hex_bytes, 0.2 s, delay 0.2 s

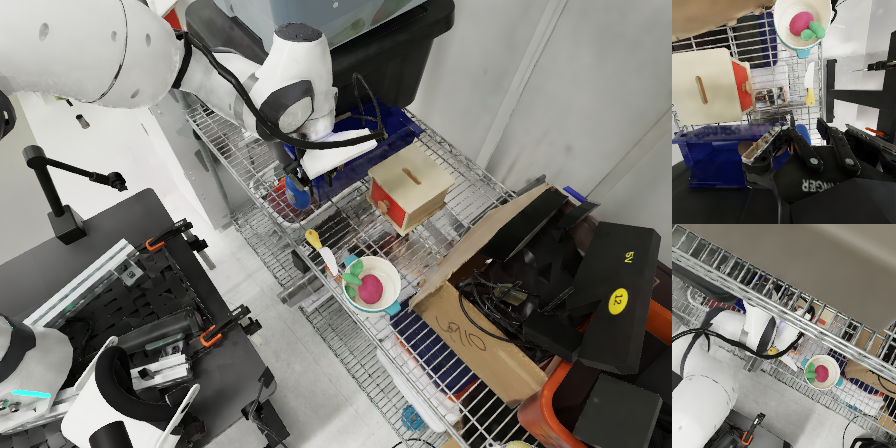R -37 693 509, 5 100 -7, -85 1 -53, 43. Camera 855, 0 86 51, 100 0 0

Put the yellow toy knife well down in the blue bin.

8007FA8608017F87FF827
